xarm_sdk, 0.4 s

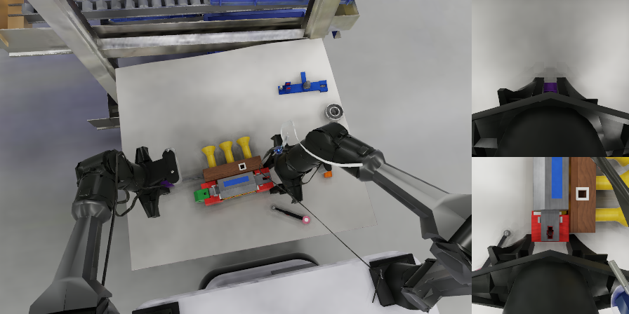R 293 -36 24, -5 37 -93, 100 6 -3, 50. L 324 227 25, 0 -26 -97, 100 6 -1, 16. Camera 161 84 750, 27 -6 -96, -19 -98 1
right.set_servo_cartesian([293.1, -36.0, 24.0, -178.1, -22.1, 92.8])
right.set_gripper_position(501)
left.set_servo_cartesian([323.9, 227.3, 24.8, -179.4, 15.1, 93.3])
left.set_gripper_position(158)

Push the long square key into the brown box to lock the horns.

right.set_servo_cartesian([293.1, -36.0, 24.0, -178.2, -22.1, 92.9])
right.set_gripper_position(75)
left.set_servo_cartesian([323.6, 210.0, 26.0, -179.3, 15.2, 93.8])
left.set_gripper_position(0)
